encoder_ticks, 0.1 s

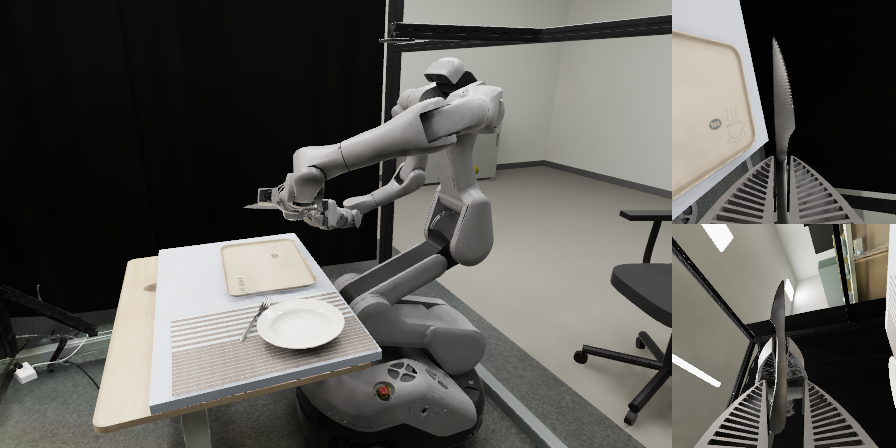R joints -97 -18 3 -98 102 -49 39, 424 -71 191, 67 64 38, 14 39 -91, 35. L joints -23 43 115 -75 -136 55 -30, 491 -56 215, -10 -91 -41, -18 -39 90, 12. Camera 777 1157 611, -32 -88 -34, -94 34 0
940,1843,2083,929,3211,1494,2496,35,1783,2533,3354,1200,497,2678,1701,12

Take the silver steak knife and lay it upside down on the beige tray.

949,1853,2080,923,3220,1499,2478,36,1783,2533,3354,1200,497,2677,1701,0
